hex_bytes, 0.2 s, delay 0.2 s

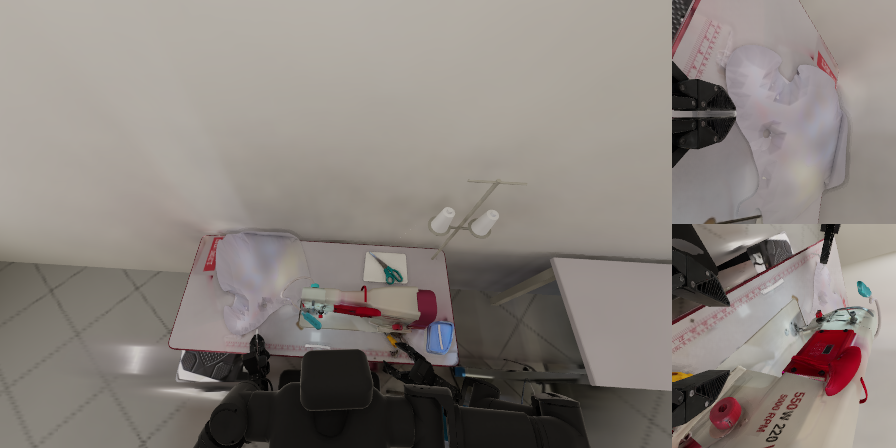R 234 1184 93, -65 54 53, 63 0 77, 75. L -300 1255 149, -25 52 81, 96 0 30, 9. Camera 1325, 2 88 48, 100 -2 0

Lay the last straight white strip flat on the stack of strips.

8008008008008008004BF88691687758B8509A6FFF
